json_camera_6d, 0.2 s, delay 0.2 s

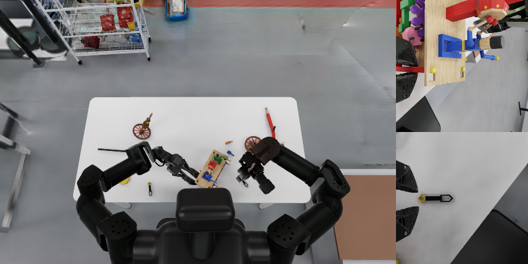R 222 217 1279, 1 37 93, -80 57 -21, 22. L 1 242 1286, 75 59 29, -51 80 -32, 8. Camera 1346, -1 -37 -93
{"right": {"position": [0.222, 0.217, 1.279], "rotation": [0.605, 0.737, -0.300, -0.796, 0.566, -0.214], "gripper": 0.022}, "left": {"position": [0.001, 0.242, 1.286], "rotation": [0.422, -0.094, -0.902, -0.506, 0.801, -0.320], "gripper": 0.008}}

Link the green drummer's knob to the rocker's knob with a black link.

{"right": {"position": [0.223, 0.224, 1.299], "rotation": [0.605, 0.738, -0.300, -0.796, 0.566, -0.214], "gripper": 0.023}, "left": {"position": [0.000, 0.242, 1.286], "rotation": [0.422, -0.094, -0.902, -0.505, 0.802, -0.320], "gripper": 0.000}}
